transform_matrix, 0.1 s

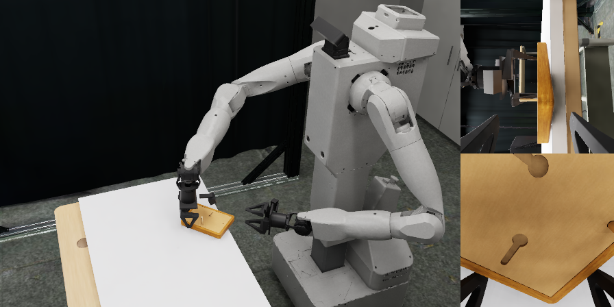R 674 24 22, 5 0 -100, 23 97 1, 90. L 456 96 24, 84 -55 0, 1 1 -100, 63. Base. Head 0 45. Camera 1040 1463 1328, -29 -77 -56, -94 35 0
right matrix: -0.972 0.231 0.049 0.674 0.231 0.973 0.000 0.024 -0.048 0.012 -0.999 0.022; gripper: 0.090
left matrix: -0.546 0.007 0.838 0.456 -0.838 0.007 -0.546 0.096 -0.010 -1.000 0.002 0.024; gripper: 0.063
base: 0.000 0.000 0.000
head: 0.000 0.779

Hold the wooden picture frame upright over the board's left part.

right matrix: -0.971 0.238 0.038 0.671 0.238 0.971 -0.006 0.023 -0.039 0.003 -0.999 0.022; gripper: 0.089
left matrix: -0.544 0.008 0.839 0.461 -0.839 0.008 -0.544 0.097 -0.011 -1.000 0.002 0.023; gripper: 0.064
